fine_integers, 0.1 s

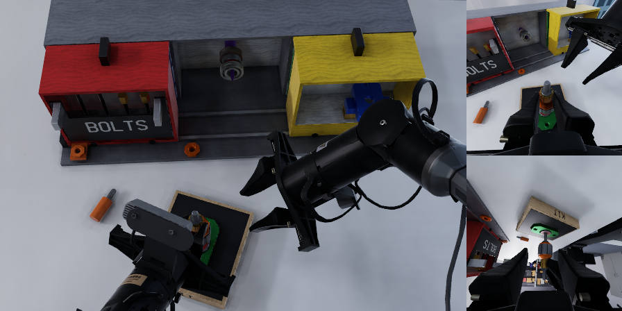R 256 -9 121, -13 69 -72, -97 -23 -4, 47. L 228 72 123, 79 -33 -51, -40 -92 -2, 20. Camera -9 17 755, 48 0 -88, 1 -100 0
25642,-945,12081,-19910,15511,7722,4730,22843,7244,12333,25263,-5330,14382,1985

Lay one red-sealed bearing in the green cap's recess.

25633,-920,12091,-19921,15498,7711,4756,22941,7348,11125,25292,-5078,14382,792
